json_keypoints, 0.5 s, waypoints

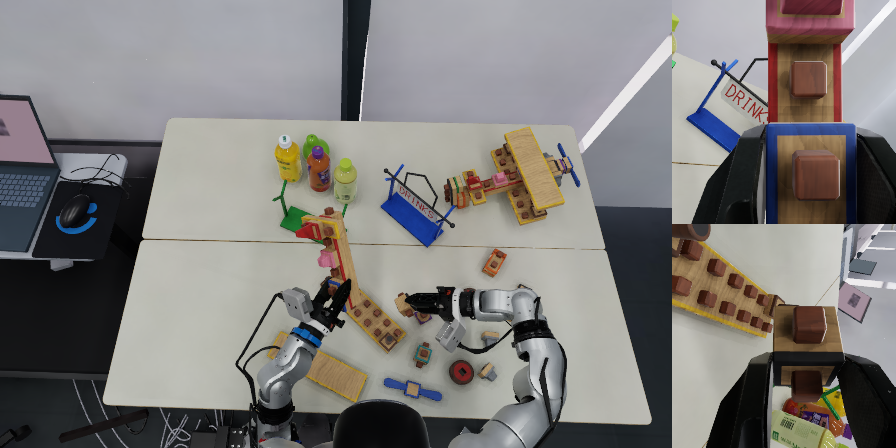R 303 -92 149, 14 87 -48, 10 47 88, 31. L 320 56 237, 87 -50 4, -42 -68 61, 31. Camera 41 49 1048, 44 2 -90, 2 -100 -2
{"right": {"points": [286.1, -196.3, 206.5, 300.2, -104.1, 126.8, 305.2, -80.3, 171.6]}, "left": {"points": [216.1, 115.4, 231.3, 309.4, 38.4, 252.1, 330.9, 73.2, 221.0]}}

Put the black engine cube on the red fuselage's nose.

{"right": {"points": [246.1, -187.9, 161.7, 264.8, -71.4, 133.4, 282.0, -72.0, 165.1]}, "left": {"points": [216.4, 114.6, 232.1, 312.7, 42.4, 247.4, 328.0, 67.3, 225.2]}}
